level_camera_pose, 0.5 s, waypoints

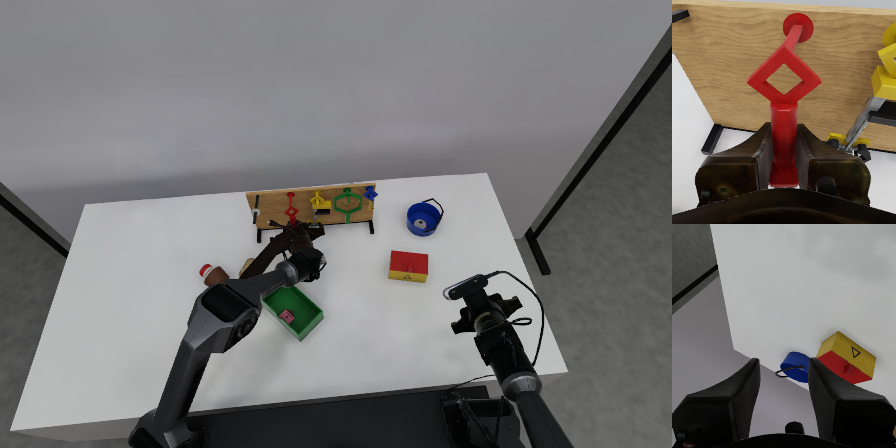R 304 829 335, 22 76 61, -87 44 -24, 39. L -138 911 609, -25 49 83, 96 4 27, 16. Camera 1042, -2 83 56, 100 2 0
R576707334522576561413544476039 L465728402475549583596504527016

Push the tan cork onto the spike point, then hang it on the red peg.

R577707334522576561413543477040 L465726403474547584596504527000
